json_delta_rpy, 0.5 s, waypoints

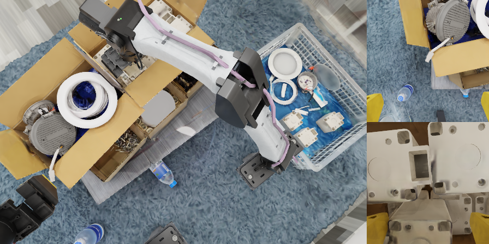R 480 -62 373, 29 5 -96, 10 -100 -2, 79. L 276 275 560, 47 1 -88, -1 -100 -2, 94. Camera 148 -3 996, 15 -11 -98, -61 -79 0

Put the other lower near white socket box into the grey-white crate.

{"right": {"position": {"x": -0.7, "y": -0.1, "z": 0.7}, "rotation": {"roll": -0.2, "pitch": 0.1, "yaw": 0.0}, "grip": 0.41}, "left": {"position": {"x": -0.1, "y": 0.0, "z": 0.1}}}
